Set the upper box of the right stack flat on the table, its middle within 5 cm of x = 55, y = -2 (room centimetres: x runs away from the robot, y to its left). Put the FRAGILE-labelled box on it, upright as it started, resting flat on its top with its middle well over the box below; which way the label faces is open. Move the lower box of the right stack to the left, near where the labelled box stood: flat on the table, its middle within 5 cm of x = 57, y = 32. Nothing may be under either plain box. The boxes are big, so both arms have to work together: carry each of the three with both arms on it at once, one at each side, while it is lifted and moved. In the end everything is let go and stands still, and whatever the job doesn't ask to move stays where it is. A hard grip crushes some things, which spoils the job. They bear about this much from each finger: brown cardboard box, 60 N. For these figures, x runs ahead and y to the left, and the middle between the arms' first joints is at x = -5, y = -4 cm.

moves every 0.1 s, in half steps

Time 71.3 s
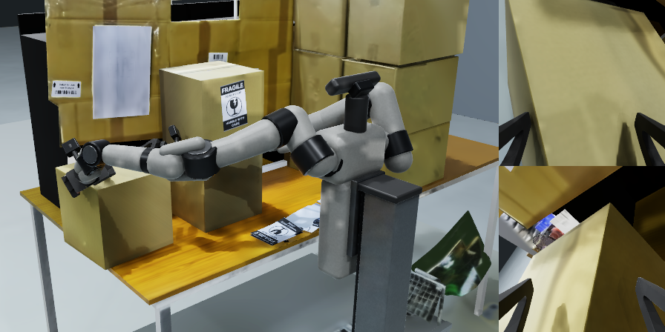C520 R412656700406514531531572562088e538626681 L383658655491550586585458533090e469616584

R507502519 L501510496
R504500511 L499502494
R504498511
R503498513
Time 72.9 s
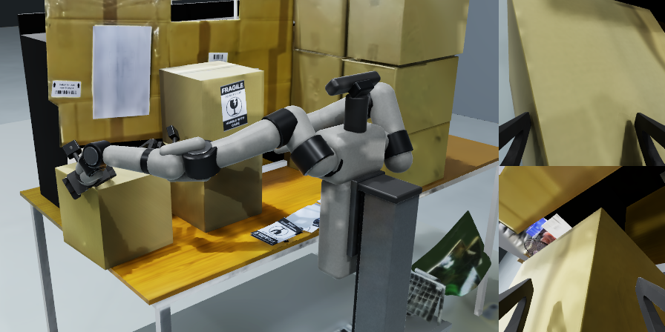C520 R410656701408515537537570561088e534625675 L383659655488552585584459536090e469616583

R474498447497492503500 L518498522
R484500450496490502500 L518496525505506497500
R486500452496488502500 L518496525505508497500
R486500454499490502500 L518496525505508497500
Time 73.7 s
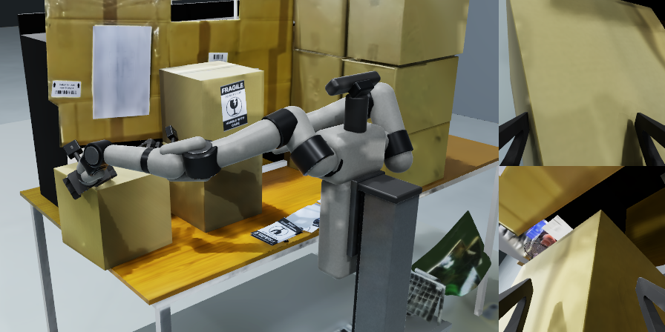C520 R409656701409515538537570561089e533623671 L384659655487552584583460538090e469616582

R486500457497490500500 L518496525505508497500
R487500456497490500500 L516496524505508497500
R487500456497490500500 L516498524505508497500
R487500456499490502500 L516500524505506497500
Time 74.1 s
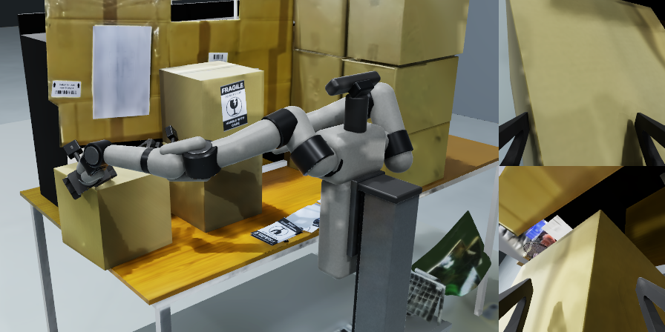C520 R409656701409515538537570561089e532623671 L384659655488552584584460537090e469616582

R487500456499490502500 L518500525505506497500
R486500457496490502500 L518498525505506497500
R486500457496490502500 L518496525505508497500
R500500500500500500500 L500500500500500500500
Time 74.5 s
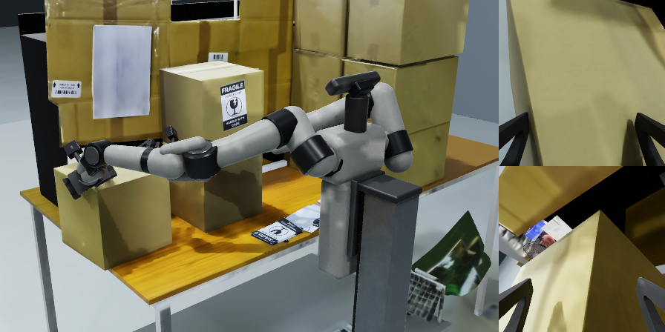C520 R409656701409515539537571560089e532623671 L384659655487552584583460538090e469616582

hold
R498500496
R498500493 L502498504
R498500493 L502498504
R499496494 L505498507498502496500
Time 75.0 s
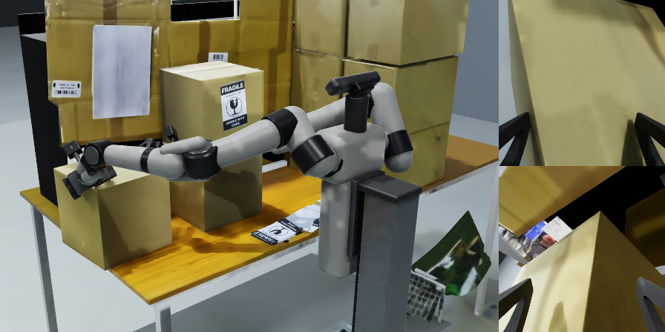C520 R409656701409515538537570561089e533623671 L383659655487553584583460538090e469615583

R504492495 L506500508494502492500
R507488498 L511498515486502489500
R508486499 L513496521483502483500
R509480502 L517492527490502490500
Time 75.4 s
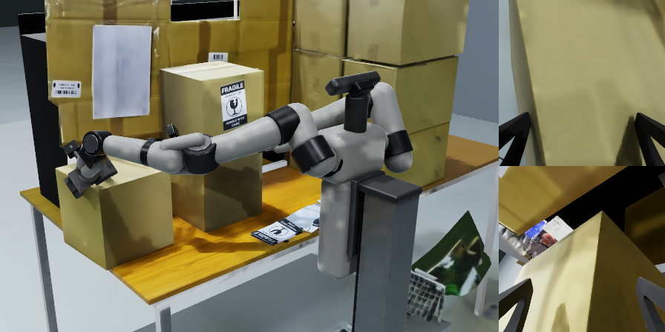C520 R411655701409516538538570560089e535624676 L385660655492563577579457543090e468614588

R508476499 L519490531
R507476498 L518492522
R503476487e508482509 L516494516
R498480483e503482500 L511496512
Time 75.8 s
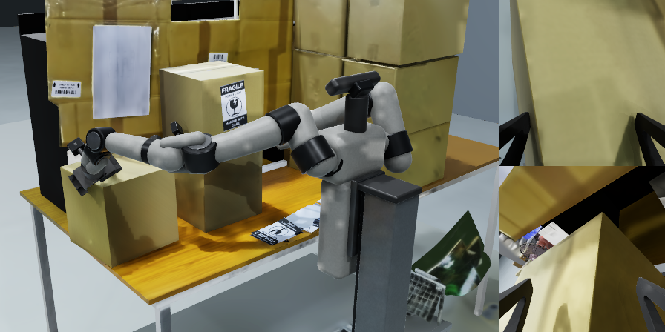C520 R414654704410518540540570560089e537623680 L388660658492563577579457543090e469614588

R493478484502496504500 L508496512
R492470478501494506500 L490494500
R495464478499496504500 L476492488
R494470479 L482492493
